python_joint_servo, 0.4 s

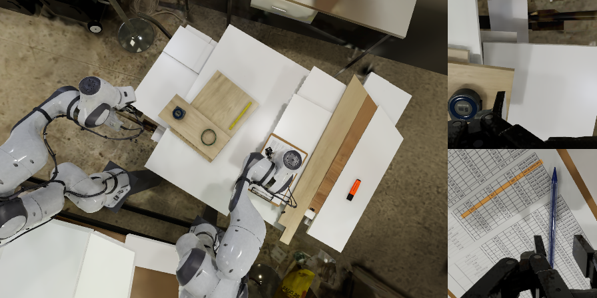R joints -24 5 17 -124 -2 129 23, 540 -366 212, -1 1 -100, 51 86 0, 32. L joints -11 -24 16 -148 8 125 -5, 399 338 249, 0 0 -100, -3 100 0, 88. Camera 412 -169 1309, 5 3 -100, 52 -85 0
right.servo_j([-0.422, 0.079, 0.301, -2.173, -0.030, 2.243, 0.396])
right.gripper.move(0.032)
left.servo_j([-0.199, -0.418, 0.286, -2.592, 0.135, 2.188, -0.080])
left.gripper.move(0.088)

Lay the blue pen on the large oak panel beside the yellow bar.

right.servo_j([-0.411, 0.163, 0.292, -2.188, -0.077, 2.345, 0.438])
